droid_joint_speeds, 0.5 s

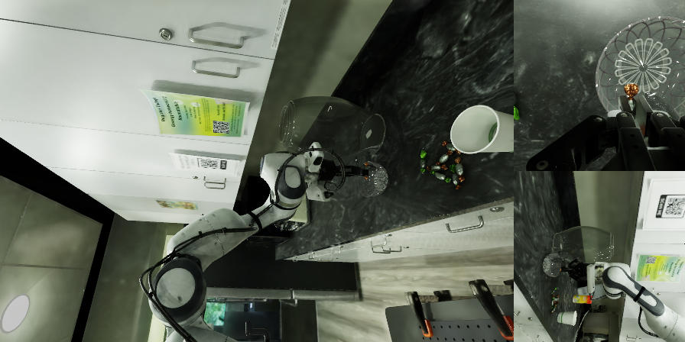R joints 6 21 -3 -123 -1 146 33, 575 36 88, 2 0 -100, 49 87 1, 13. Camera 131 -597 552, 54 83 -13, 0 -16 -99

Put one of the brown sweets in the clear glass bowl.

[0.05, 0.19, 0.02, 0.03, -0.01, 0.16, 0.08, 1.00]
